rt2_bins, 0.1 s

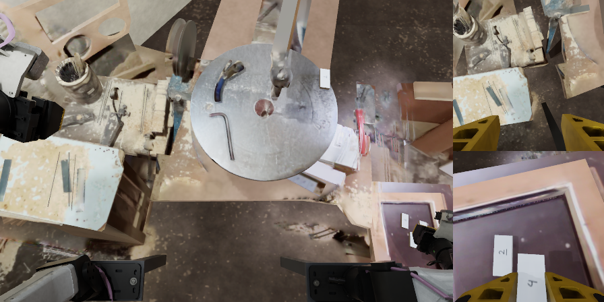R 122 -586 -330, 55 -15 -82, -24 -97 2, 20. L 288 310 135, 39 -13 -91, -31 -95 0, 48. Camera 81 7 627, 27 -1 -96, 1 -100 1

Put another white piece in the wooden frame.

0 128 128 126 128 128 127 255 128 128 128 128 128 128 124
